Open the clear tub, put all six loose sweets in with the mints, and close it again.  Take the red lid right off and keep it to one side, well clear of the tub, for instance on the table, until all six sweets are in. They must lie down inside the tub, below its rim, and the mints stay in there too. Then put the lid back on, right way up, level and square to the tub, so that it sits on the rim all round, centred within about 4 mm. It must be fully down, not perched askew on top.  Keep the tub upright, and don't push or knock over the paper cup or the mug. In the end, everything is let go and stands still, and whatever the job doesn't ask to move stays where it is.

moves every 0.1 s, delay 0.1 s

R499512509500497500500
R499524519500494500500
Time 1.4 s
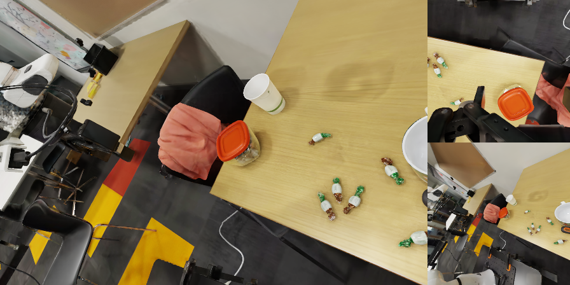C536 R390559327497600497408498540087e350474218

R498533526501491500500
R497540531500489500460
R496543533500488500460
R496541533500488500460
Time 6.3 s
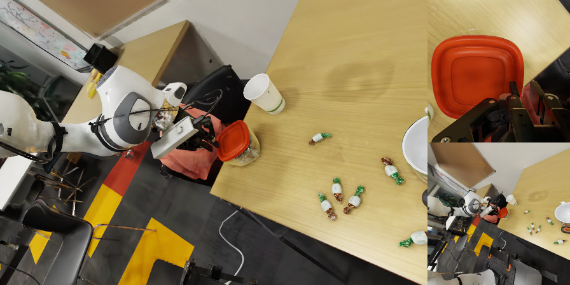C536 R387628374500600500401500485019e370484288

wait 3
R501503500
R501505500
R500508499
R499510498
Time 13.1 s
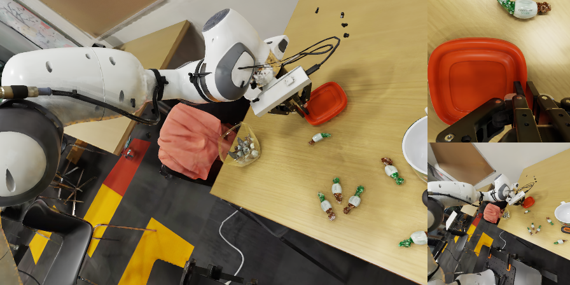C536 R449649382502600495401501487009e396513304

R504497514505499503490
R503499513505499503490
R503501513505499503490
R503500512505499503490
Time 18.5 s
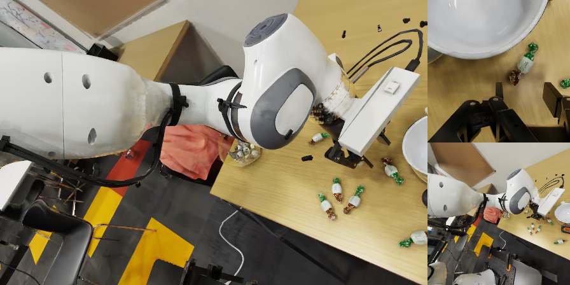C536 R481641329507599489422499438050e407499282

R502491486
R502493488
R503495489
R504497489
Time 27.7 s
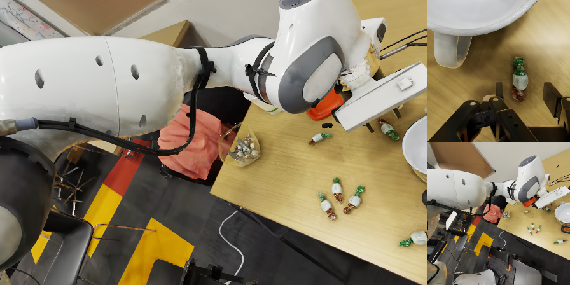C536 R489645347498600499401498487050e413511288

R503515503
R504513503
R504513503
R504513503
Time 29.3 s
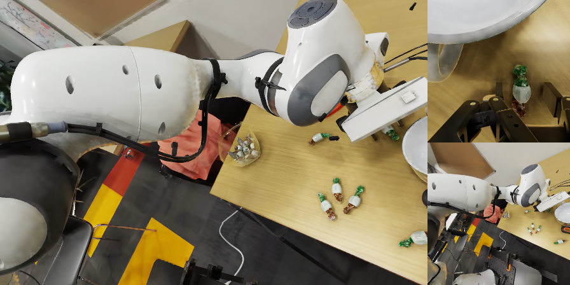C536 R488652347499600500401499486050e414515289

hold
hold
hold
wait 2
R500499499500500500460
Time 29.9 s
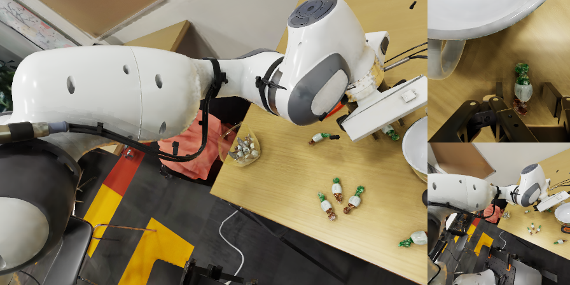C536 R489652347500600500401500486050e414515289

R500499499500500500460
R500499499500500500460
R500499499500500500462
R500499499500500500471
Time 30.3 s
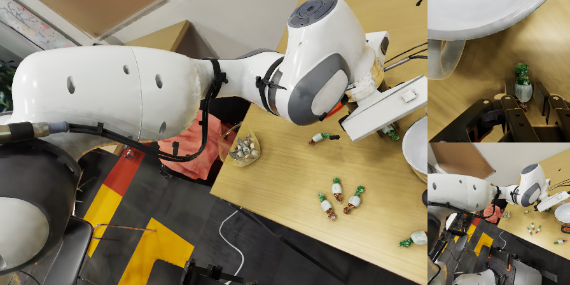C536 R489652347500600500401500486024e414515289

R500499500500500500480
R498484498500500500481
R496470497500500500481
R478459502500500500481
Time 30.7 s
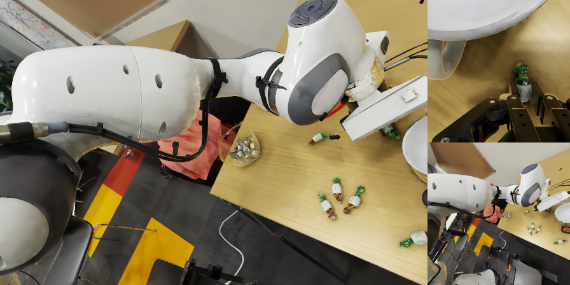C536 R489651348500600500401500486019e414514289

R458453506
R443458507
R435466506497500501490
R436473503497501501490
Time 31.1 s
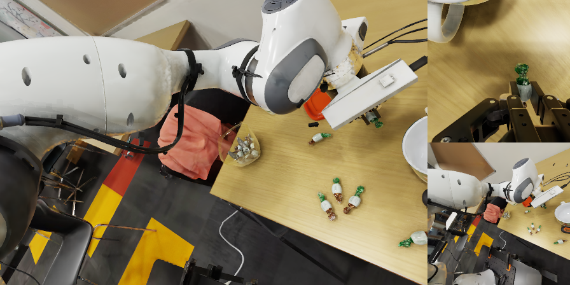C536 R483641352500600502401501483019e410507288

R439478501497502501490
R443480500498502500490
R447480500498502499490
R447480501498502498490
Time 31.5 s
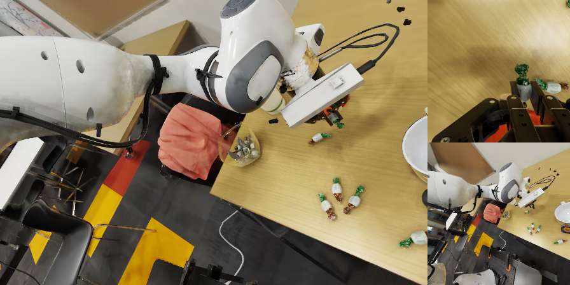C536 R467636357498600501402498482019e402500288

R447480502498502498490
R447481503499502498490
R448481504499503498490
R448482503499503498490
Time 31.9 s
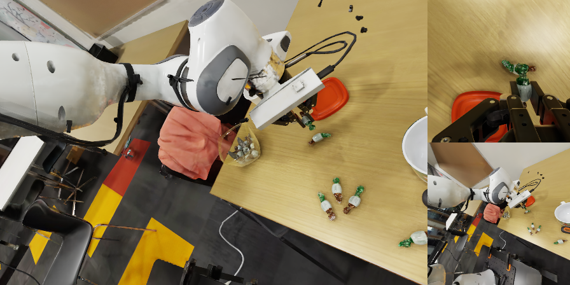C536 R453632361498600500402498481019e395494288

R449482503499503498490
R449483503500502498490
R449483503
R450484503500502498490
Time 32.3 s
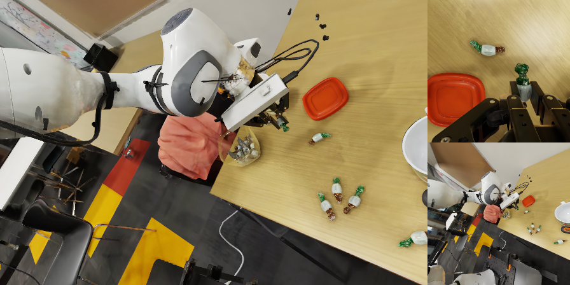C536 R439628366498600500402498480019e389490287

R450485503499503498490
R450485504499503498490
R451486504499503498490
R451487503499502498490
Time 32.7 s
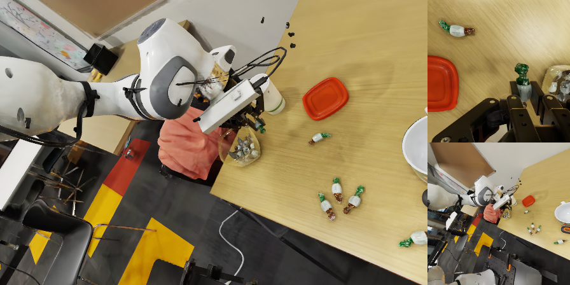C536 R425625370498600500402498480019e384488287

R452489502499502498490
R455490501499502498490
R465491499499503498490
R472496497499503498490
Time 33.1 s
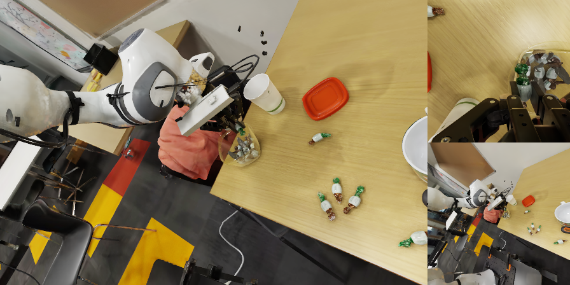C536 R412624375498600500402498479019e380486287

R478500495499503498490
R481503495499503498490
R483504495500503498490
R485504497500503498490
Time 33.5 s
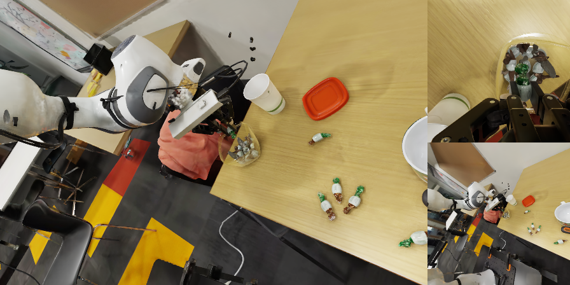C536 R406624376498600500402498479019e378486287

R487504497500503498490
R488505497500503498490
R489505498500502498490
R488506498500502498490
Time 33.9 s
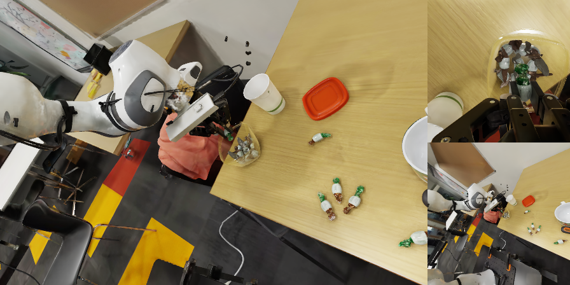C536 R402625376498600500402498479019e377486288

R490505498500503498490
R493504498500503498490
R495503497500503498490
R497502496500503498490
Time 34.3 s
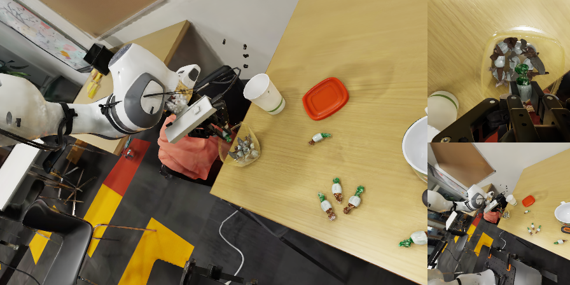C536 R400626377498600500402498479019e376486288

R497502496500503498490
R497502496500503498490
R497501496
R498500497
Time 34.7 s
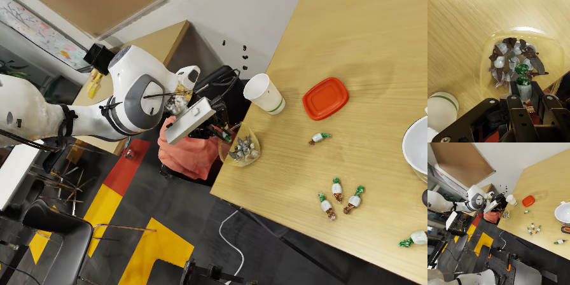C536 R400626376499600500402499480019e376486289

R500499498
R502498498
R503497499
R502497499
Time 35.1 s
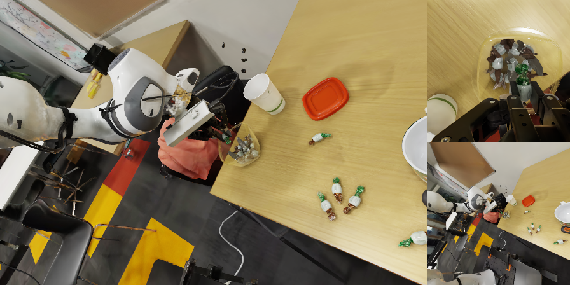C536 R399627376500600500402500481019e376486289

R501497499
R499498499
R499498499
hold
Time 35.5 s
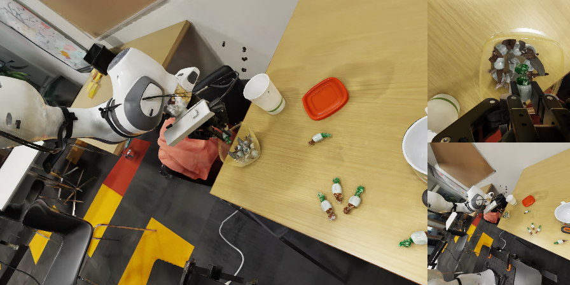C536 R400626376500600500402500482019e375486288

hold
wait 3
R501512500
R501522500
R502529501
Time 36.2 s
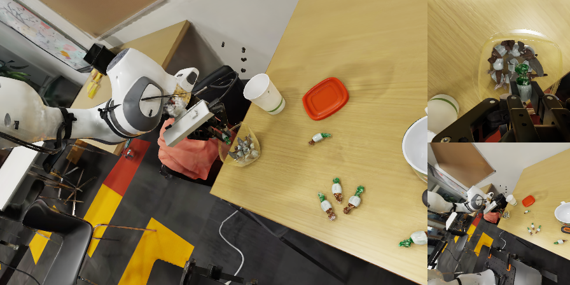C536 R399627375500600500402500481019e375486289

R502531504500499500490
R502530505
R502526506
R502522507
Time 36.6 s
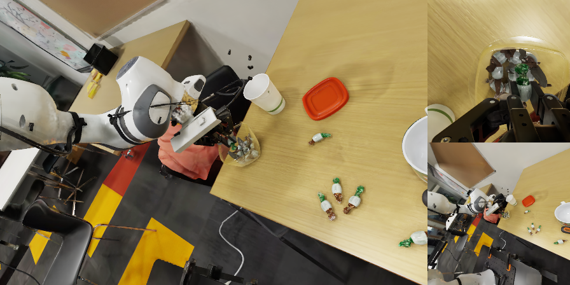C536 R399633374500600499402500481019e376488291

R502519507
R502518507
R501517507
R501518507
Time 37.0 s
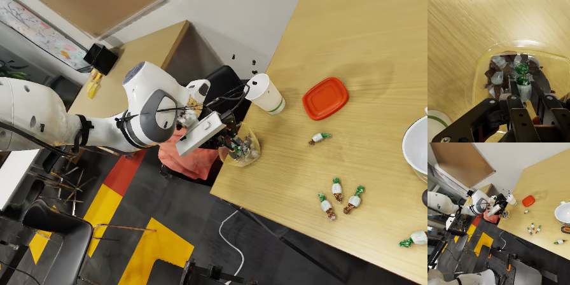C536 R399637373500600499402500481019e377490293

R501516508
R502513508
R502510508
R502508509
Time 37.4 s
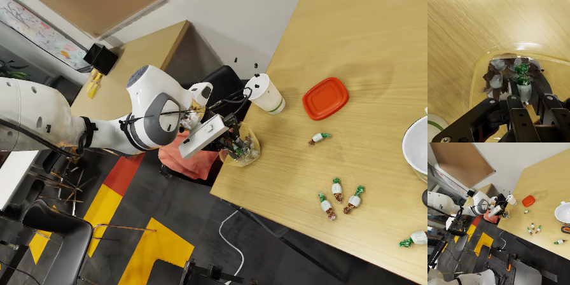C536 R399639373500600499402500480019e378491294

R502507509
R502507509
R502507508
R502506506
R502504504
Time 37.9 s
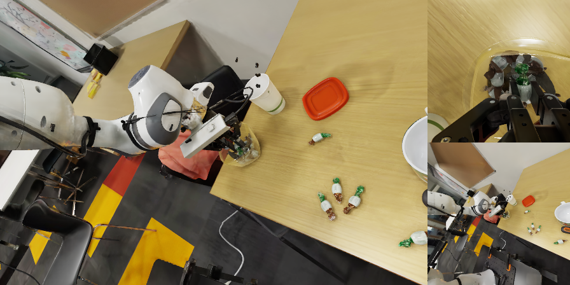C536 R399640374500600500402500480019e378492295

R501502502
hold
hold
R499498499
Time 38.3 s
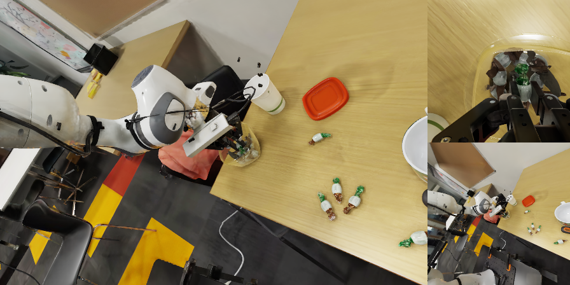C536 R400642375500600500402500480019e378493297

R499498499
R499498499
R500498499
R500498498
R500498498
R500498498
R500498498500500500514
R500497498500500500508
R500497498500500500508
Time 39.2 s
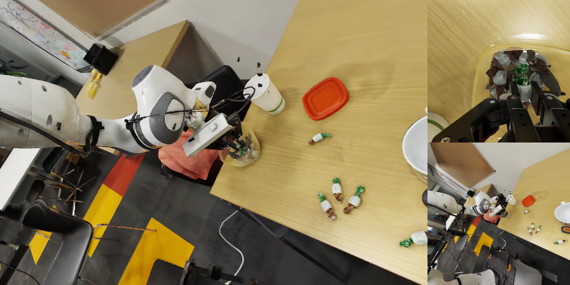C536 R400641376500600500402500480022e378493297

R500497498
R499484496
R498471493
R498461492
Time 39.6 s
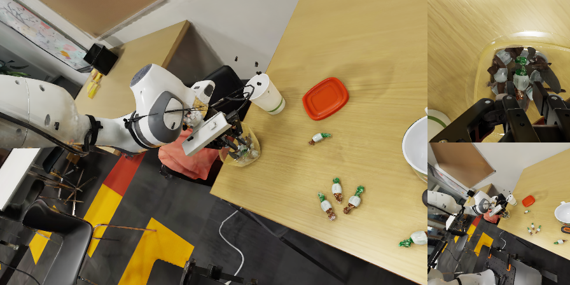C536 R400640376501600500402501480026e378492295

R497456491
R503457489499492501500
R509461488499484502500
R521474486499476502523
